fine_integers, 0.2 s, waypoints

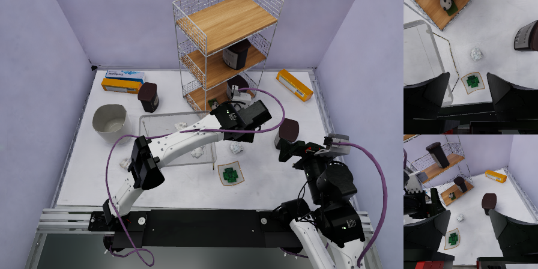R 182 -293 287, 100 2 -9, -1 -96 -27, 91. L 274 -109 191, 61 -8 -78, -15 -99 -2, 79. Camera -156 -10 940, 49 2 -87, 0 -100 -2
18167,-29259,28673,-21729,2768,-19753,9140,27370,-10874,19130,29282,-2386,10198,7935

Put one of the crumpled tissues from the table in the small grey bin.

18168,-29260,28685,-21723,2769,-19758,9140,27647,-12431,16522,29550,-2107,9512,7940
